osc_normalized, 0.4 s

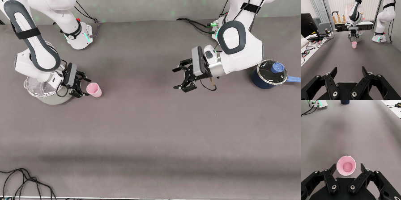R 417 -364 107, 1 59 -81, 100 0 0, 88. L 455 113 268, 0 -82 -57, -100 1 -1, 88. Camera 802 32 935, -35 -4 -94, 0 100 -4

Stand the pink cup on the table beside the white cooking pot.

[0.002, -0.027, 0.322, 0.001, -0.008, 0.003, -1.00, 0.000, 0.000, 0.000, 0.000, 0.000, 0.000, -1.00]
